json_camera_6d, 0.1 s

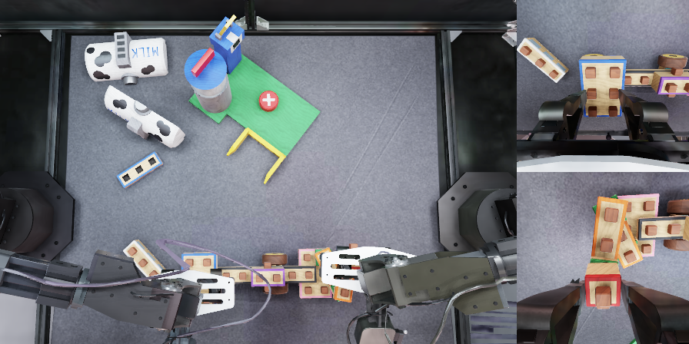R 168 153 687, -1 11 99, -100 -4 -1, 31. L -109 195 703, 1 14 99, 100 -2 0, 45. Camera 844, 0 -12 -99
{"right": {"position": [0.168, 0.153, 0.687], "rotation": [-0.035, 0.993, -0.110, -0.999, -0.036, -0.008], "gripper": 0.031}, "left": {"position": [-0.109, 0.195, 0.703], "rotation": [-0.019, -0.990, 0.143, 1.000, -0.019, -0.003], "gripper": 0.045}}

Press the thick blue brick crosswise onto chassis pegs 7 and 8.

{"right": {"position": [0.167, 0.156, 0.690], "rotation": [-0.038, 0.993, -0.116, -0.999, -0.037, 0.006], "gripper": 0.000}, "left": {"position": [-0.110, 0.196, 0.709], "rotation": [-0.020, -0.990, 0.142, 1.000, -0.019, 0.010], "gripper": 0.000}}
